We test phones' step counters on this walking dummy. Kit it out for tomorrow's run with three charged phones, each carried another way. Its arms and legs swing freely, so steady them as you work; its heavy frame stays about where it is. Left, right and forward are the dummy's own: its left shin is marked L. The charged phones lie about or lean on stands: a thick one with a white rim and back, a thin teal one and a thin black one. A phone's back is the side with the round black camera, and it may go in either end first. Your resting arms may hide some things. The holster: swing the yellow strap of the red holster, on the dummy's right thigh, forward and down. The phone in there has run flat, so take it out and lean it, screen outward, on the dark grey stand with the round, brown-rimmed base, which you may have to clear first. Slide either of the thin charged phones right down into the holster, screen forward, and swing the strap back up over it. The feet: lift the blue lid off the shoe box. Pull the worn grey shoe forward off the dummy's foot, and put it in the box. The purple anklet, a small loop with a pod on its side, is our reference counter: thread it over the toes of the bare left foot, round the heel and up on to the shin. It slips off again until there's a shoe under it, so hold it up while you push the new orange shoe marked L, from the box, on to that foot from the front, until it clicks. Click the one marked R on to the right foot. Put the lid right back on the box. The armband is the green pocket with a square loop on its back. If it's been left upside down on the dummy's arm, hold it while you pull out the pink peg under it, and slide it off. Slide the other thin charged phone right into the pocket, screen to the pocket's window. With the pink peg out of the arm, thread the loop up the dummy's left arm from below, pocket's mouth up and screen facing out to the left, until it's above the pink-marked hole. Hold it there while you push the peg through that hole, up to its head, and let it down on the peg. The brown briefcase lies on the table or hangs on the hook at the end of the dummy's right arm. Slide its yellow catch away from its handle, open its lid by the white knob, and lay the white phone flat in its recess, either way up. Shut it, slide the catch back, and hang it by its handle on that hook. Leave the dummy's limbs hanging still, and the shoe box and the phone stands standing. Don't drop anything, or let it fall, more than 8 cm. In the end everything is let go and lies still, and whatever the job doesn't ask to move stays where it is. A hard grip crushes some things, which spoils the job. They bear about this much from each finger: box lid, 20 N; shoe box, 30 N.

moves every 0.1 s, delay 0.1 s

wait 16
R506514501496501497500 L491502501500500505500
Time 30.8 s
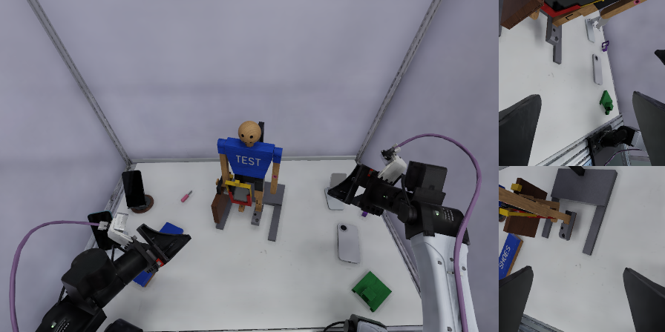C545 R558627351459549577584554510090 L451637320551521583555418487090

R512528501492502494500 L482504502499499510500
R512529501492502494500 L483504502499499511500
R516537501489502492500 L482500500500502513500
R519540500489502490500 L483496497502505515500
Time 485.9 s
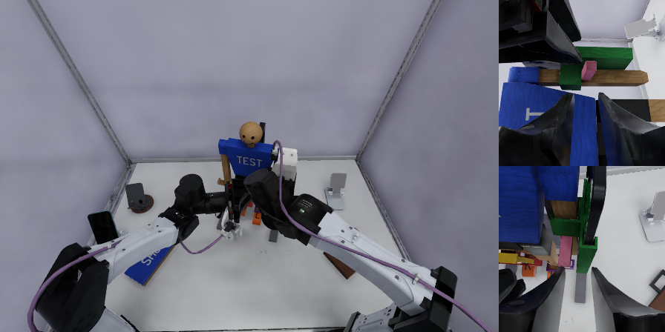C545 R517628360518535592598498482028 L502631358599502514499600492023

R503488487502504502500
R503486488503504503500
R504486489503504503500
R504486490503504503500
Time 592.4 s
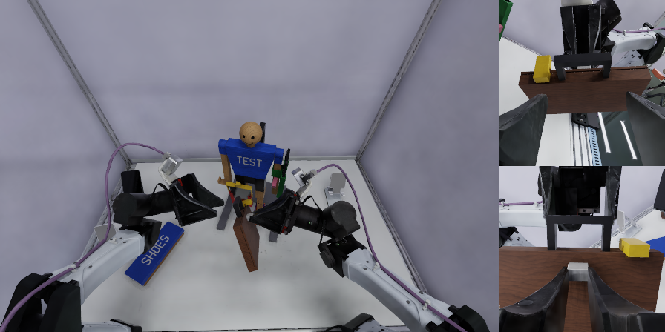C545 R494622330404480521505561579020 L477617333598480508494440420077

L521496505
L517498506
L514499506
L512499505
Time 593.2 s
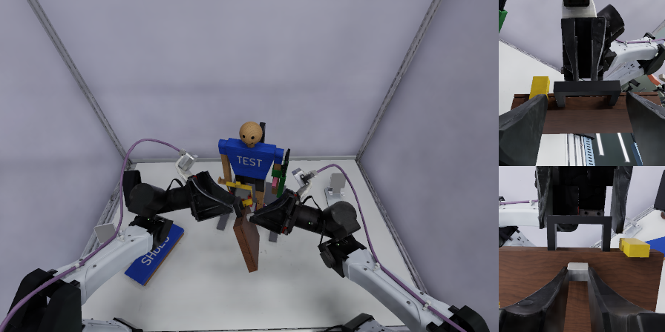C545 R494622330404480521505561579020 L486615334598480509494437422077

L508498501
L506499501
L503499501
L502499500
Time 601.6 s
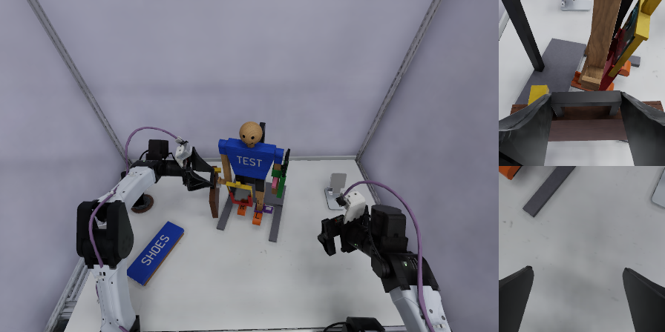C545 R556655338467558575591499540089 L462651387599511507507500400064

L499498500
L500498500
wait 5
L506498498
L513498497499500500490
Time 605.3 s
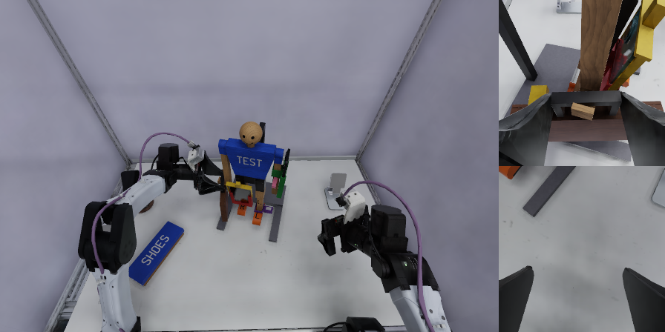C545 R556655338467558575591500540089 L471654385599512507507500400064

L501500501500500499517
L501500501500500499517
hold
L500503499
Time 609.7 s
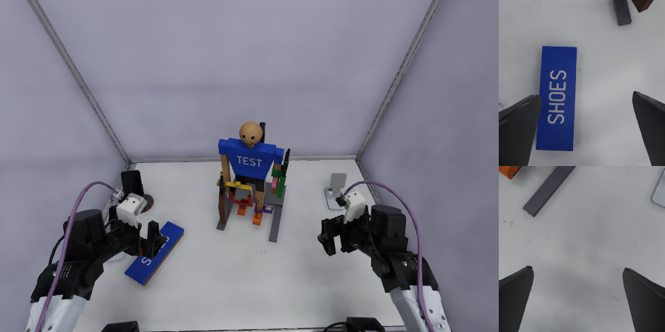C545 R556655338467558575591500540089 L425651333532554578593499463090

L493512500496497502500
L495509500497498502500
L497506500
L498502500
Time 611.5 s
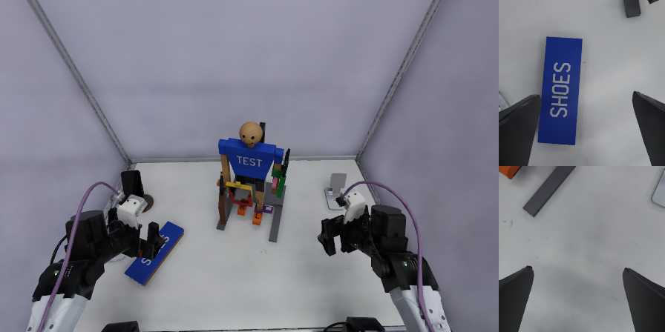C545 R556655338467558575591500540089 L423653332528557577594500466090

done
